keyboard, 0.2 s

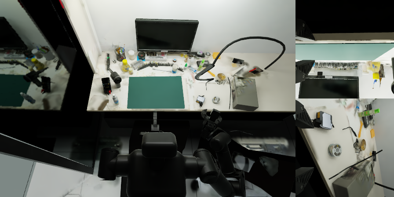R 465 1173 492, 38 57 73, 89 0 -46, 83. L 52 1242 515, 2 27 96, 1 -96 27, 43. Camera 1277, 0 89 46, 100 0 0

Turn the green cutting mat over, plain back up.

L> a2 r1 s6 z3
